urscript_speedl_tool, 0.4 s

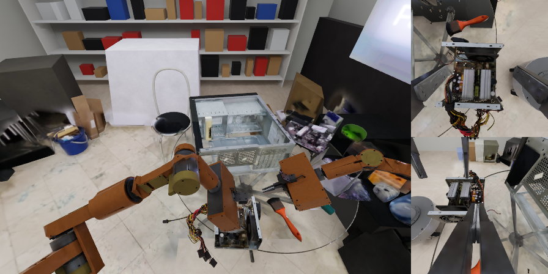R 198 504 326, -81 58 4, 4 -1 100, 0. L 98 514 261, 50 86 -1, -2 0 -100, 83. Base. Camera 659, 0 65 76, 100 0 0

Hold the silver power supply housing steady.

speedl(in_tool([0.010, -0.004, -0.015, 0.00, 0.01, -0.01]), a=5) # right
rq_move(255) # right
speedl(in_tool([0.001, -0.001, -0.019, 0.00, 0.00, 0.00]), a=5) # left
rq_move(0) # left
set_base([0.000, 0.000, 0.000])
